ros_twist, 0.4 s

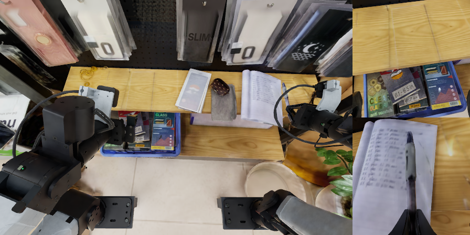R 290 -351 520, 70 16 -70, -3 -97 -25, 8. L 245 168 568, 73 -12 -68, -17 -99 0, 98. Camera 53 3 1000, 40 1 -92, 1 -100 0

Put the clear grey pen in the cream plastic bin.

right_twist: {linear: {x: 0.001, y: -0.001, z: 0.000}, angular: {x: 0.00, y: 0.00, z: -0.01}}
right_gripper: {position: 0.003}
left_twist: {linear: {x: 0.000, y: 0.002, z: -0.001}, angular: {x: 0.00, y: 0.01, z: 0.00}}
left_gripper: {position: 0.098}
